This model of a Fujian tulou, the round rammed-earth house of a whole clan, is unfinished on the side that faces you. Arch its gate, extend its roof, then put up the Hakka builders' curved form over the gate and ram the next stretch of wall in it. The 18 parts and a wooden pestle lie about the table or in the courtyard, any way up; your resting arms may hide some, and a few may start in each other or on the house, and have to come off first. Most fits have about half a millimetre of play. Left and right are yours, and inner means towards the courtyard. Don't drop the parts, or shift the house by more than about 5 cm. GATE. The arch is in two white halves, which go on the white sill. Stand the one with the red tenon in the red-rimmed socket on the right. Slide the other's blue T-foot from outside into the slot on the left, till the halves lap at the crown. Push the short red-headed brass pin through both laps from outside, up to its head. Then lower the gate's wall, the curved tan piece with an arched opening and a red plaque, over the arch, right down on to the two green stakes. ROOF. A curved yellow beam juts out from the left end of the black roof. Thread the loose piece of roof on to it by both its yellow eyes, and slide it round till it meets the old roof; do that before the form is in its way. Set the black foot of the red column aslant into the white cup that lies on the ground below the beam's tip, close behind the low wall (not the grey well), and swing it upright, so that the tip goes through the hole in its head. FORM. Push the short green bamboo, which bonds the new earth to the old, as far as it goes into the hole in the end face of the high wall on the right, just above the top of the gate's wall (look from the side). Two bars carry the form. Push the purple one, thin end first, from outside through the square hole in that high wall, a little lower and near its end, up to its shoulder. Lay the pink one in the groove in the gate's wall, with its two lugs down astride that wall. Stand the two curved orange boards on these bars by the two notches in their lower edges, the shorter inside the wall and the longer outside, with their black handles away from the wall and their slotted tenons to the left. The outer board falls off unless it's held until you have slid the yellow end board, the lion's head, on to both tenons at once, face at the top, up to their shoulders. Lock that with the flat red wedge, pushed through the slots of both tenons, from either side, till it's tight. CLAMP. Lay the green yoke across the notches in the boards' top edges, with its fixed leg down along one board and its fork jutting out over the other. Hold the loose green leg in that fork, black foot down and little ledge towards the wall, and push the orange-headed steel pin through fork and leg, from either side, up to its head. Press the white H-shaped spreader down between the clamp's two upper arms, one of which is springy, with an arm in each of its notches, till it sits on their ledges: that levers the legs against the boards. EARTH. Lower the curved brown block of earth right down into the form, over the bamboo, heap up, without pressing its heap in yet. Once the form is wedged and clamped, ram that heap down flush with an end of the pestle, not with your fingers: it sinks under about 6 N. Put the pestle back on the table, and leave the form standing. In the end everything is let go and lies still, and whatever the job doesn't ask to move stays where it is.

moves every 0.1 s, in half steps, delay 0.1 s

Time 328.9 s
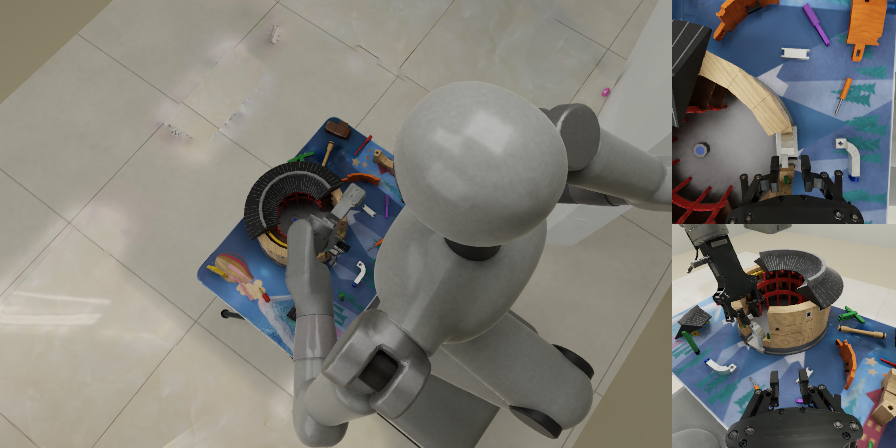C573 R541823363406534498497500600021e642734343 L500837344518594528583500444023e491763249

L501508506
L503504504
hold
hold
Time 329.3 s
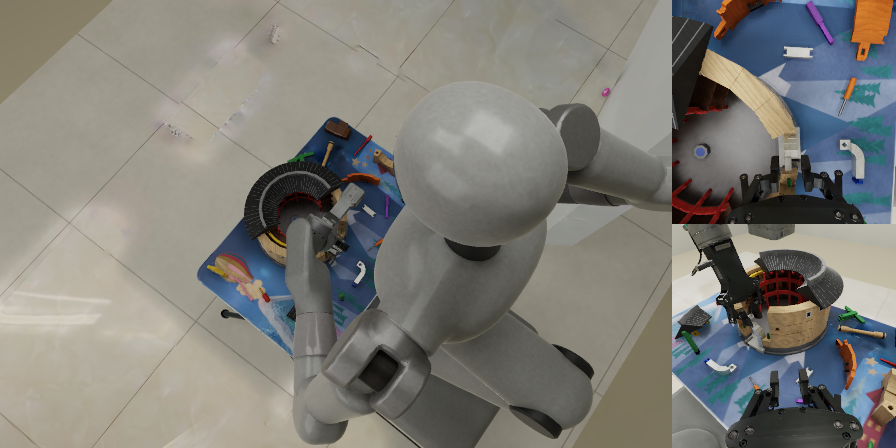C573 R541823363406534498497500600021e642734343 L499838345518594527583500444023e491763250

hold
hold
hold
hold
hold
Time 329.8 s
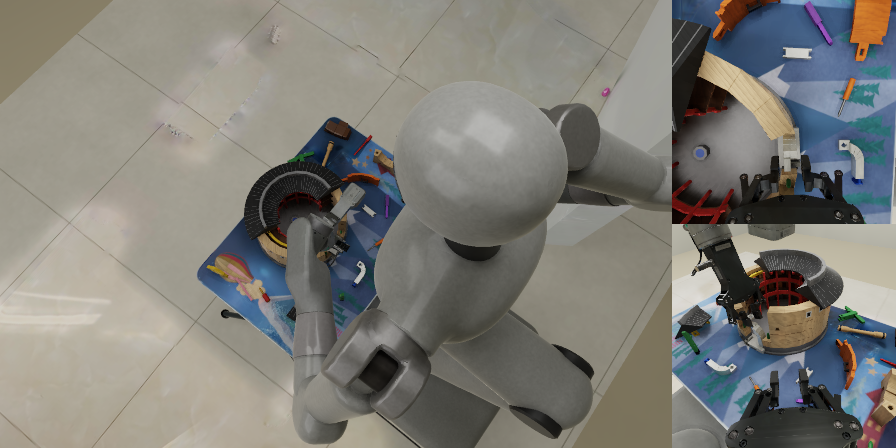C573 R541823363406534498497500600021e642734343 L499838345518594527582500443023e491764250

L503514504498498500500
L505526507496498501500
L507528507496498501500
L505520505
L505516505498500500500
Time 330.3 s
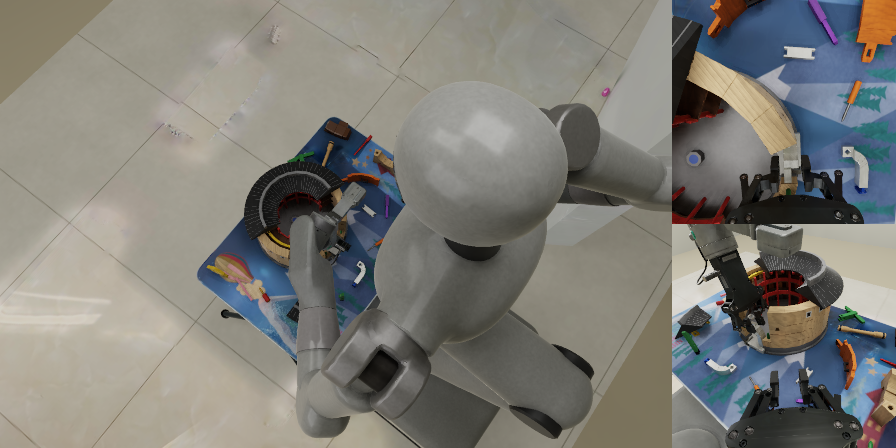C573 R541823363406534498497500600021e642734343 L500842347517595526583500444023e493764253

L505516503
L505514503
L502512502
L504512501
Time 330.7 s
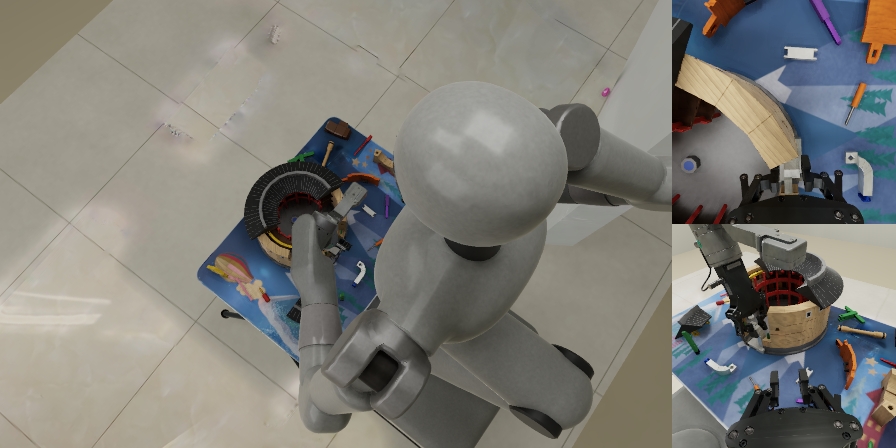C573 R541823363406534498497500600021e642734343 L501845347517595525583500444023e494765255

L504512501
L504508501
L502504500
L502502500500500500477
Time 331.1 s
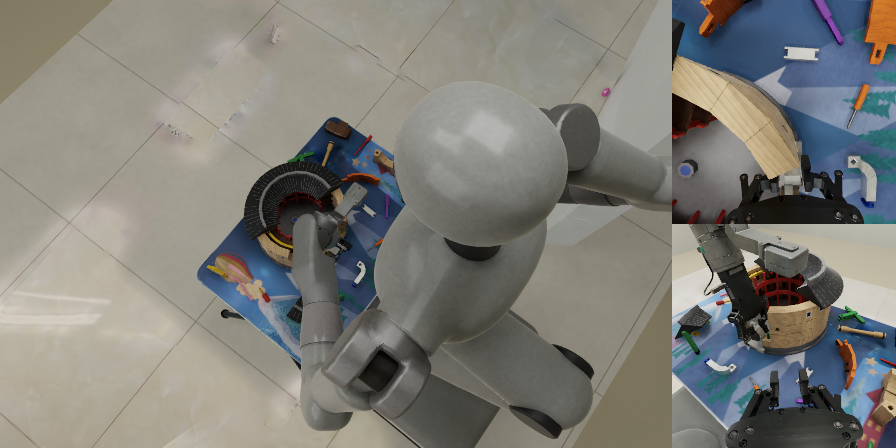C573 R541823363406534498497500600021e642734343 L501847348517595525583500444023e494765255

L502502500500500500477
L502502500500500500485
L502502500500500500485
L500502500500500500485
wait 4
L502500500496500503490
L504500501493502507490
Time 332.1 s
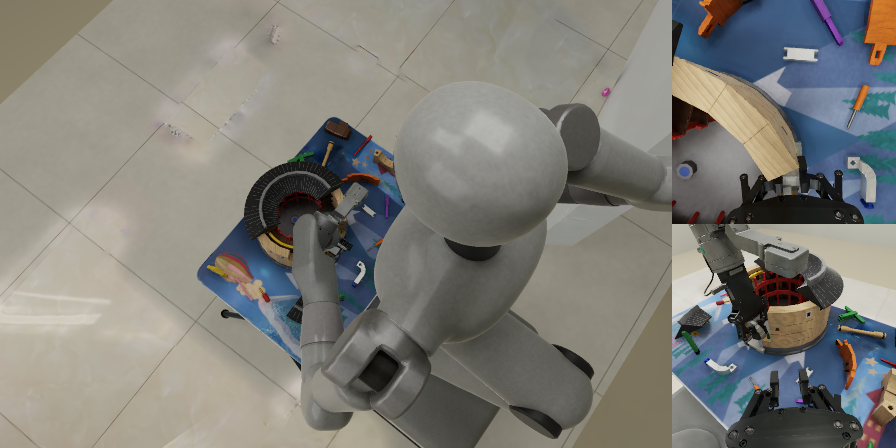C573 R541823363406534498497500600021e642734343 L501847348517595525583500444016e494765256

L504500501495502505490
hold
hold
hold
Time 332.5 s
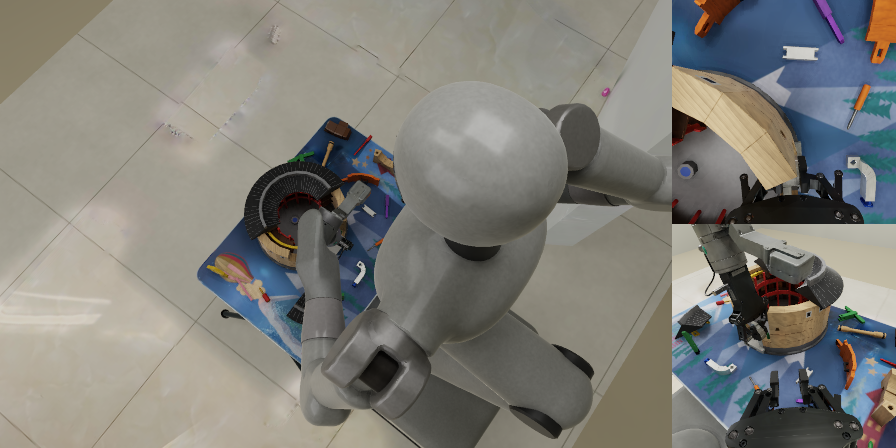C573 R541823363406534498497500600021e642734343 L501847348514597522583501444016e494765257

L500500500500500500514
hold
L500500500500500500510
hold
hold
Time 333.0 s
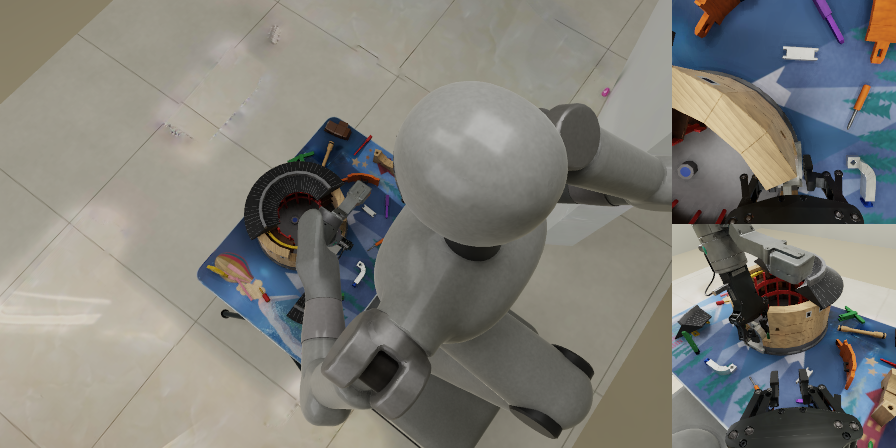C573 R541823363406534498497500600021e642734343 L502847348514597522583501444027e494765257

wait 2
L500476500500500500495
L500452500500500500495
L499438492
L501436484
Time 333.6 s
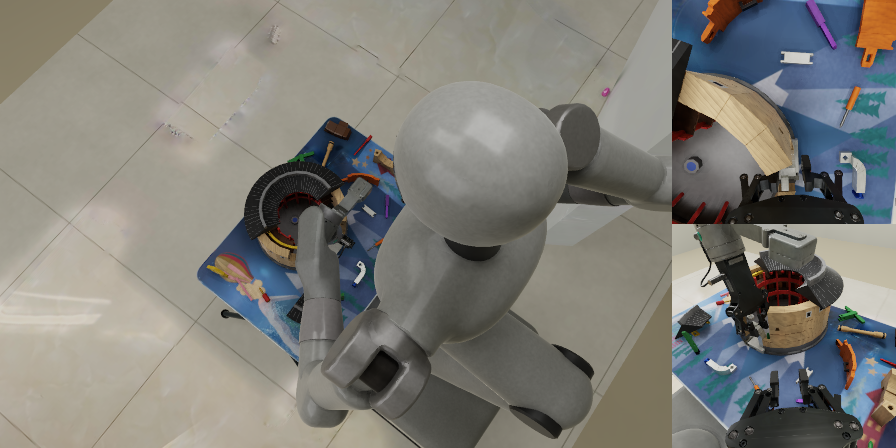C573 R541823363406534498497500600021e642734343 L502841348515596522583500444024e492764256

L510462460
L517486443500504502500
L526506425
L526510427
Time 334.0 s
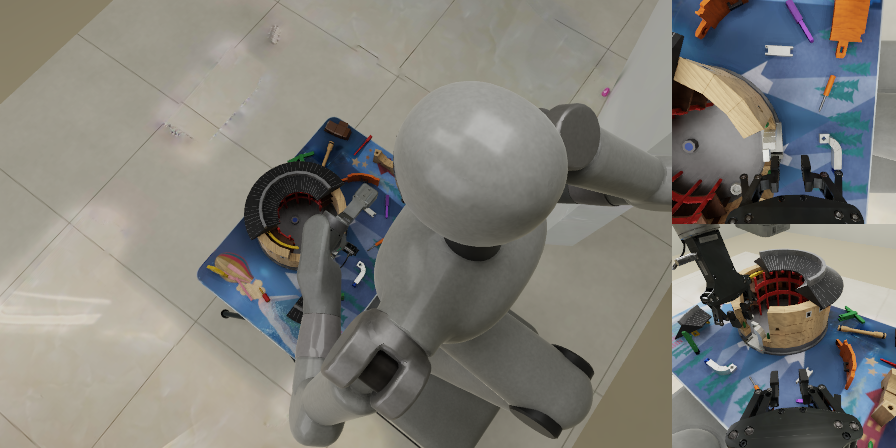C573 R541823363406534498497500600021e642734343 L505834340515596522582501443023e491763248

L524512433
L519520440500502498500
L514524447
L510524452
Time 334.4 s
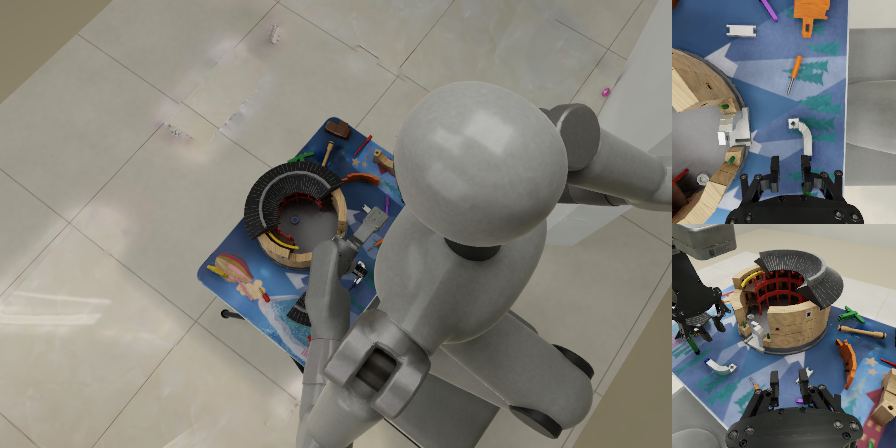C573 R541823363406534498497500600021e642734343 L510837327516596521581500441023e494761236

L510518460e529492465
L502510475e522496476
L500516490
L496520499
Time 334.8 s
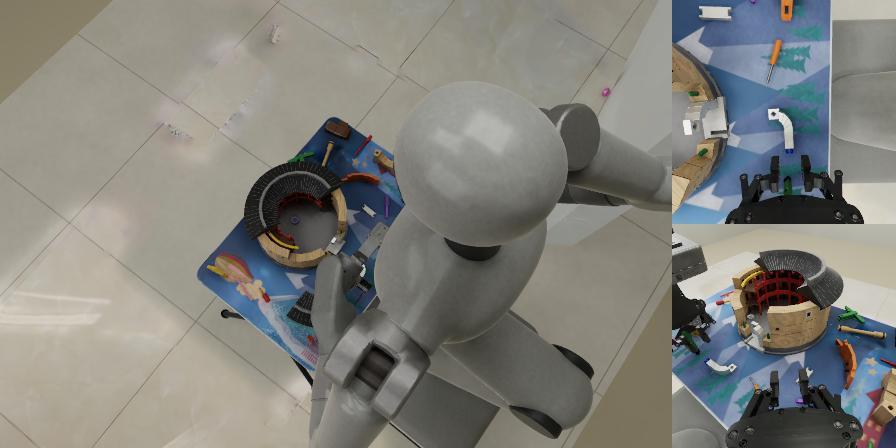C573 R541823363406534498497500600021e642734343 L513841321516596521581500441023e498760230

L498520500
L498516500
L496514503
L496512503
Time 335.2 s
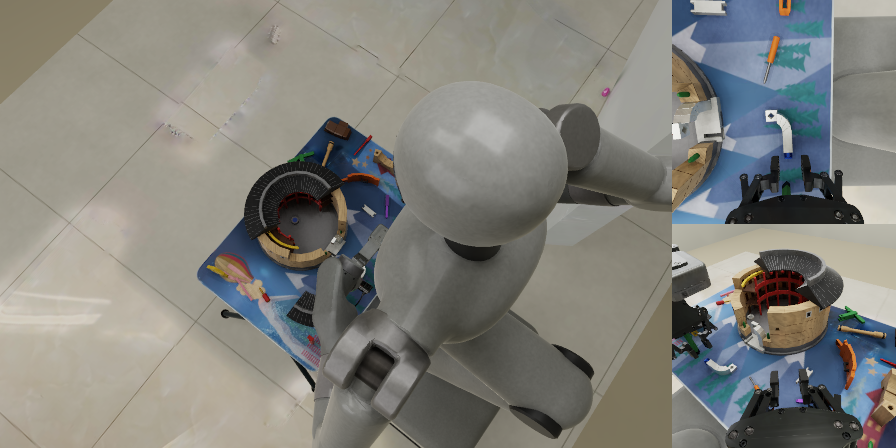C573 R541823363406534498497500600021e642734343 L513845320516596521581500441023e499760231

L496510503
L496510501
L496510501
L494506501
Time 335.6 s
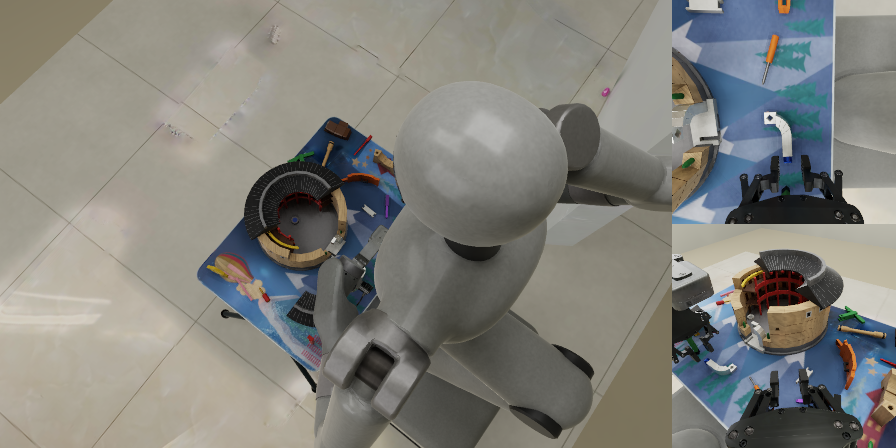C573 R541823363406534498497500600021e642734343 L514847321516596521581500441023e500761231

L494502501
L494500501
L494500501
L496500501
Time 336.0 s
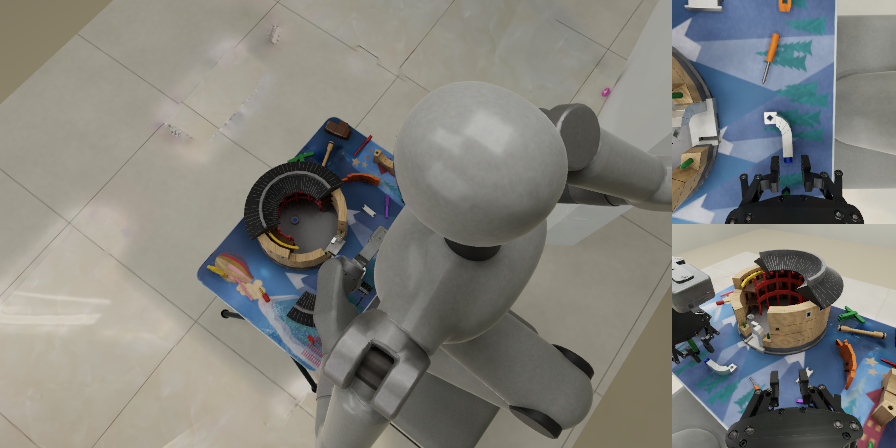C573 R541823363406534498497500600021e642734343 L513847321516596521581500441023e501761232

hold
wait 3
L501514504
L503526506
L503528508
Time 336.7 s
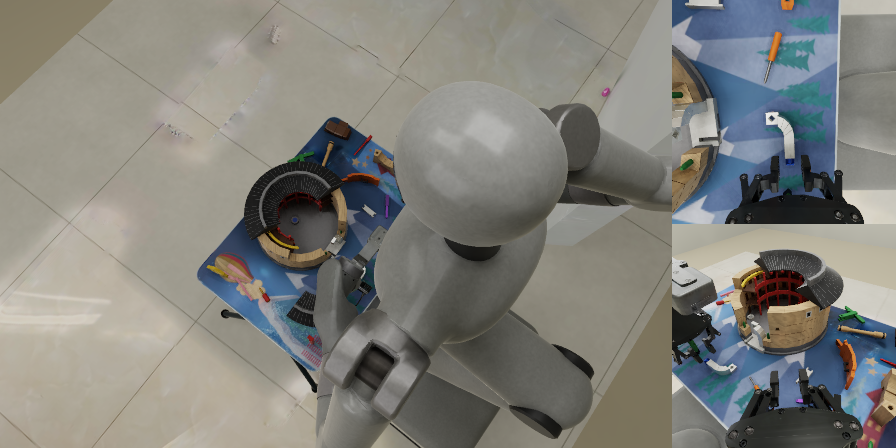C573 R541823363406534498497500600021e642734343 L513849321515596521581500441023e501761232

L503522506
L501516506
L501514504
L499512504
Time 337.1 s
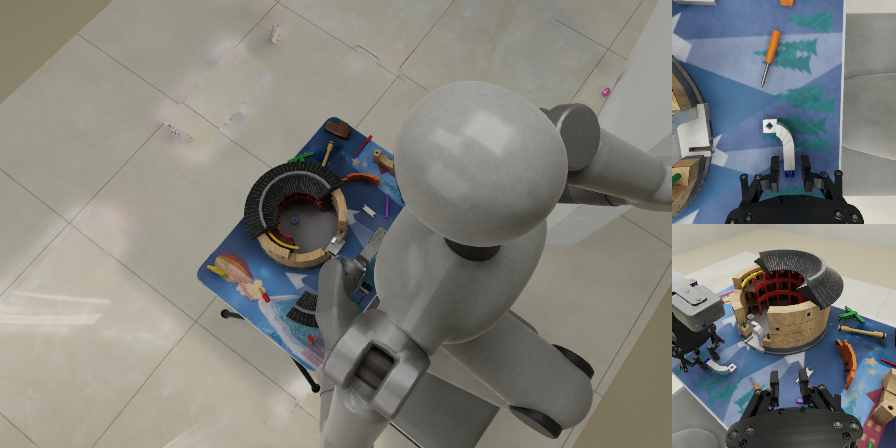C573 R541823363406534498497500600021e642734343 L514853322516596521581500441023e503762234

L501510504
L501510506
L501510506
L499506504500500500493
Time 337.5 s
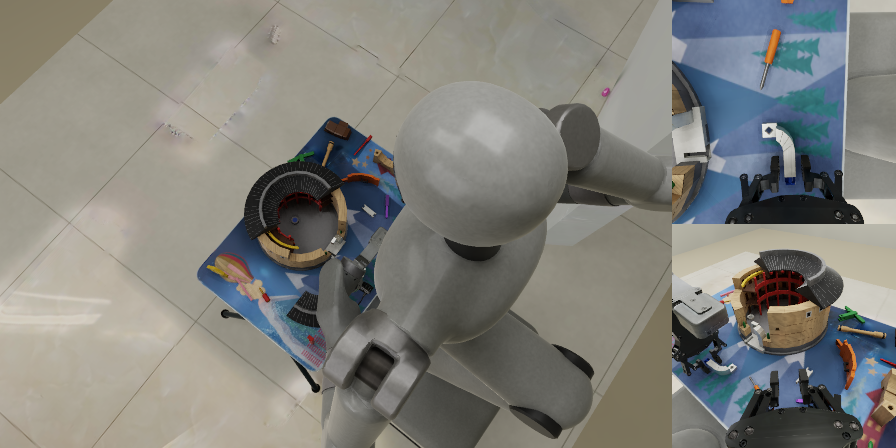C573 R541823363406534498497500600021e642734343 L514856322516596521581500442023e503763235

L498504502500500500493
L498502502500502500479
L498500502500500500482
L500498502500500500489
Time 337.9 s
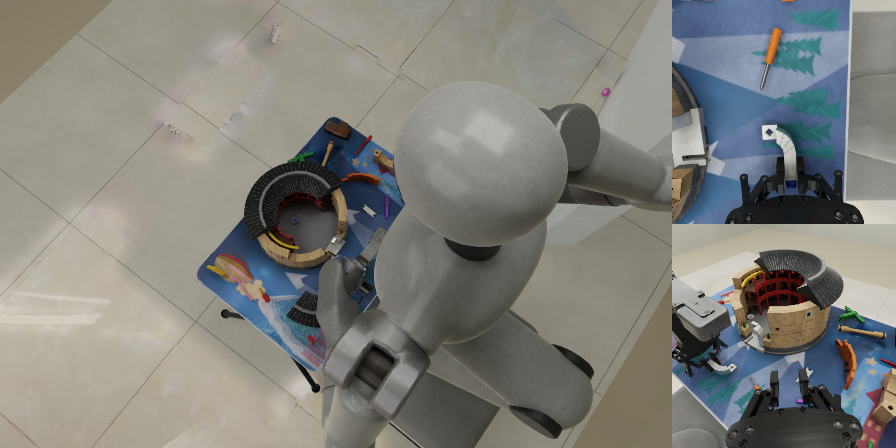C573 R541823363406534498497500600021e642734343 L514857323516596521581500441012e503763236

L500498502500500500489
L500500500500500500489
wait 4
R476494490511486508505 L494476499502498498490
R454486477523472516505 L485452496503498495490
R437482474531460525500 L458430491508490489490
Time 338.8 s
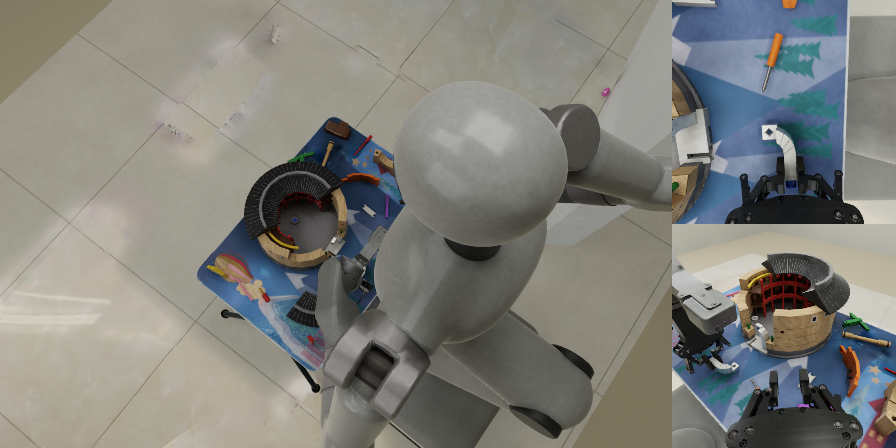C573 R539822361405531493490494599024e640736344 L514853323517596522581499442012e502762234

R434482470537452528500 L441416485513484482490
R435484476539450530500 L422408482516478477490
R438484478540450532500 L418404479518476473490
R440486479540450532500 L418408481516478475490
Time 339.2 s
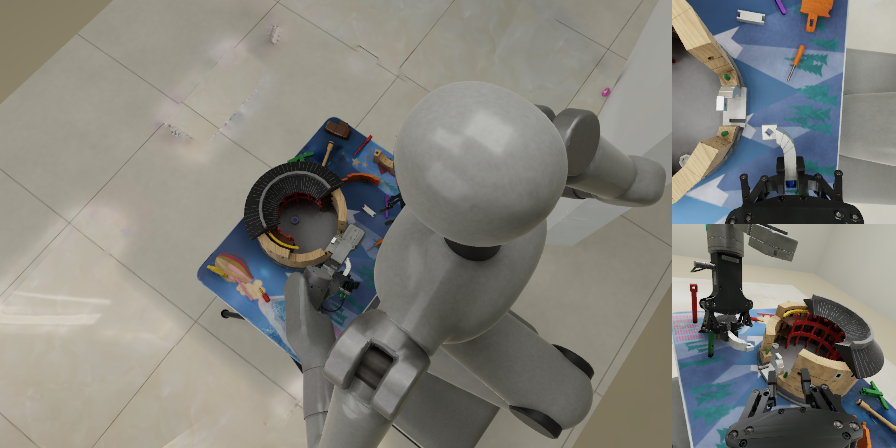C573 R527818353408517466462464585026e631746351 L503836321529589534587490451012e498757224

R442484481539450530500 L422414482515480479490
R443484483539452530500 L445432499510488488490
R442482481540452532500 L463448510505492495490
R449484476541446530500 L484470513
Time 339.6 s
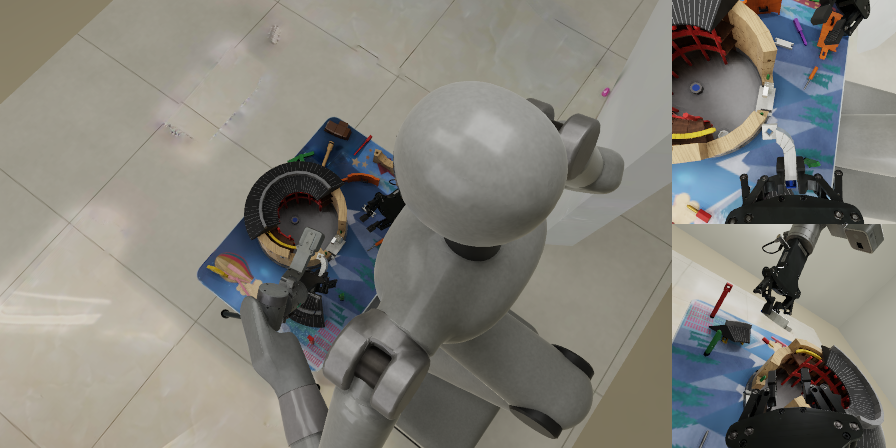C573 R516816348422512439448434554026e617753362 L492820319536581545590482460012e495751217

R449486476541446530500 L488490504e482492499
R444484477542446532500e409492586 Le481492497
R440484477542448532500
R435484476539452530500
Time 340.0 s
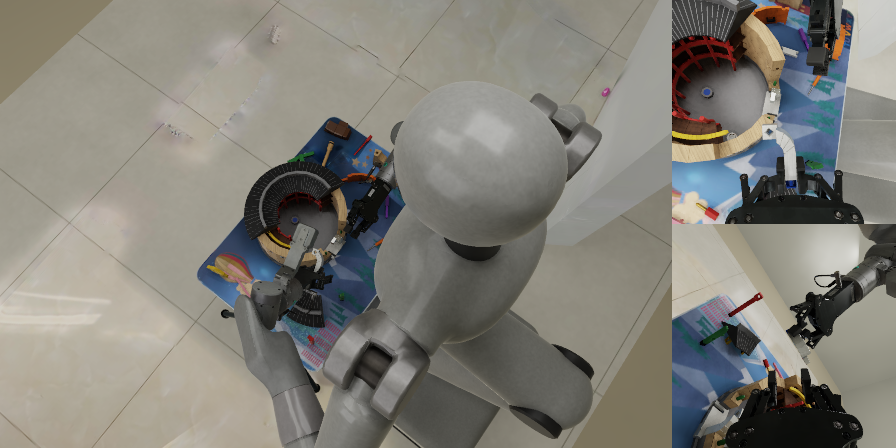C573 R507814342447520418452413510026e602752382 L489817321536581547591482462012e493751217

R434480468535454527500e404490542
R445488462525468518500e420488533
R455498461516480514500
R479504471507488507500
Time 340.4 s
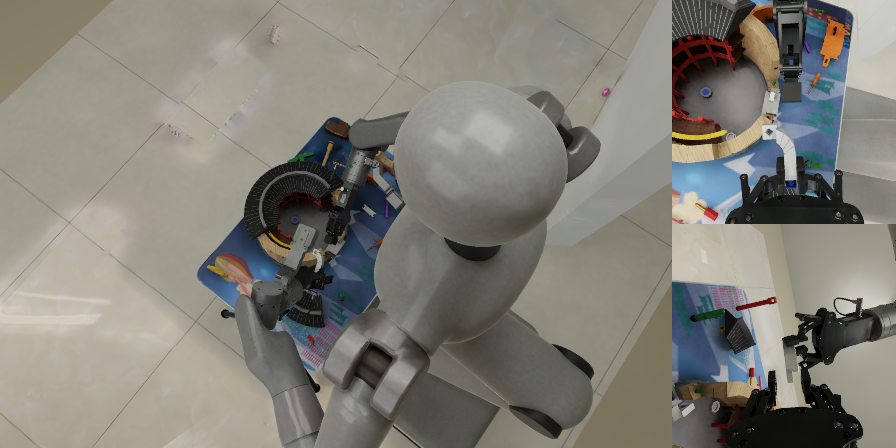C573 R496812336466531411468407480026e586751389 L490817320536581547590482461012e493751217

R490500489
hold
hold
hold
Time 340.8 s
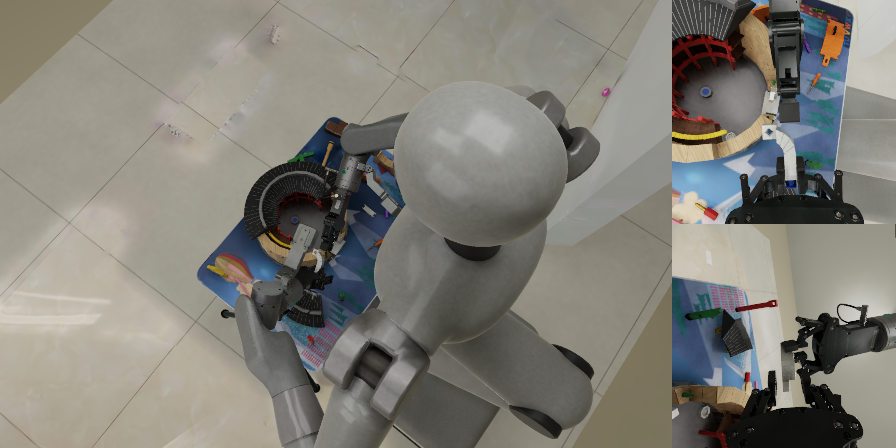C573 R494813333468532411471407477026e582751389 L490817320536581547590482461012e493750217

R494504491
R491506481
R491506479
R493506483e486488514
R495506485e485484523
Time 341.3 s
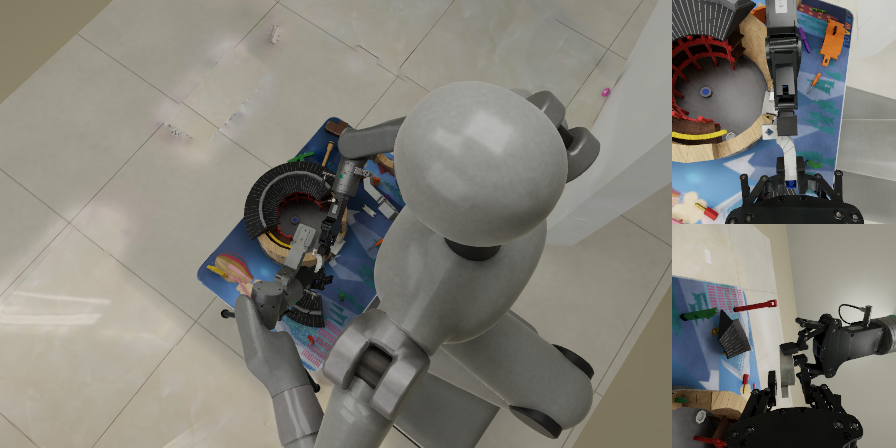C573 R492813330468532411471407477026e581752388 L490817320536581547590482461012e493750217

R501508492
R498508490
R496506488
R496504490500502498495e488488514
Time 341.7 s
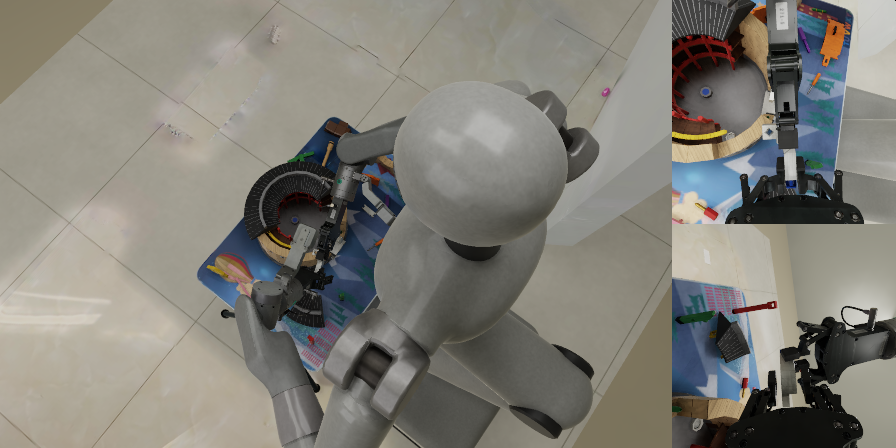C573 R491814328468532411471407477026e578750390 L490817320536581547590482461012e493750217

R499502494500502498495e487482520
R504504501502498500475
R502500500500498500478
R500500500500500500485
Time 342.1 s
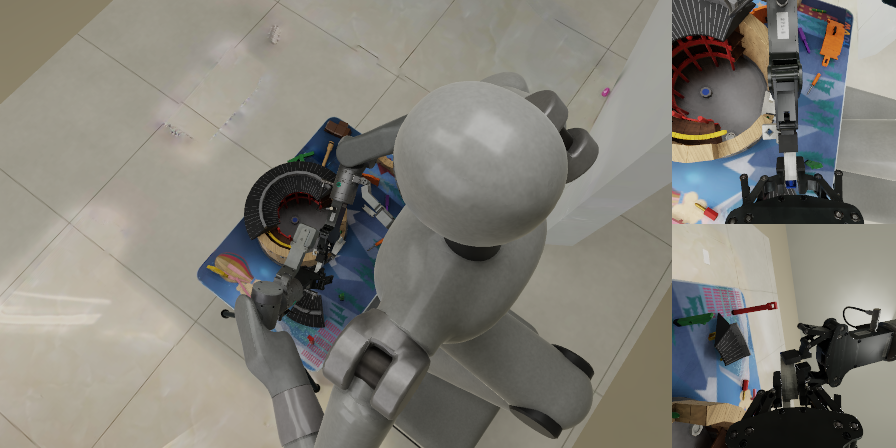C573 R491815326468532411470407477016e577749392 L490817320536581547590482461012e493750217

R500500500500500500485
R500500500500500500485
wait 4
L500500500500500500514
L500500500500500500511
L500500500500500500509
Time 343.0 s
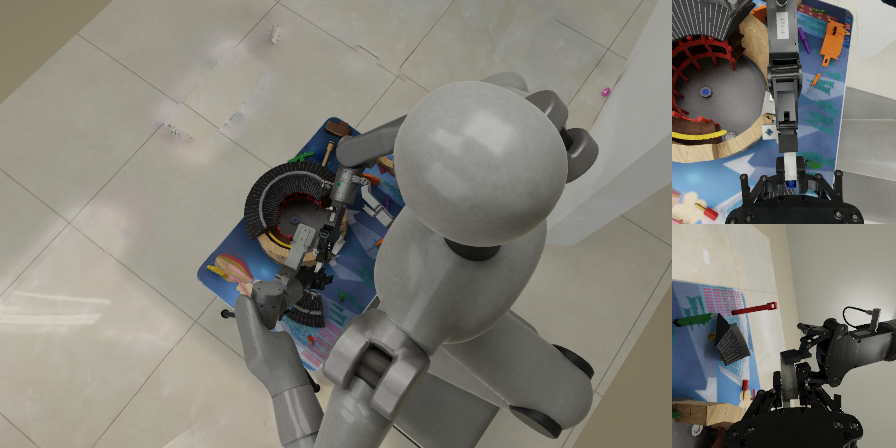C573 R491815326468532411470407477016e577749392 L490817320536581547590482461016e493750217

hold
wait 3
R509500515503506493490
R517502528506514489490
R525514526512530476490 L497490482
